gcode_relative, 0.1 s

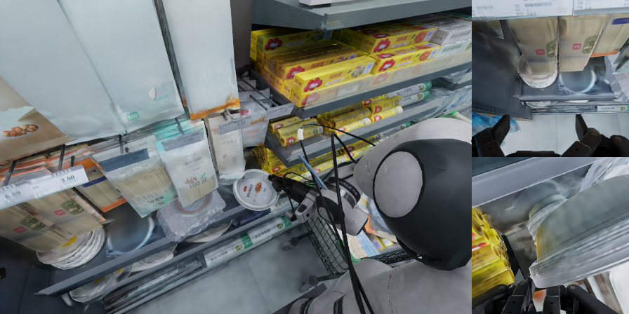R 460 -423 187, 92 27 -29, -12 88 46, 18. L 353 352 407, 50 -1 -86, -2 -100 0, 89. Camera 68 -83 856, 62 -27 -74, -41 -91 -1

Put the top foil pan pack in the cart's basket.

T1 G91 G1 X-8.5 Y-9.1 Z3.9 A0.0 B0.2 C3.0 S0.0
T2 G91 G1 X0.0 Y0.0 Z0.0 A0.0 B0.0 C0.0 S88.8
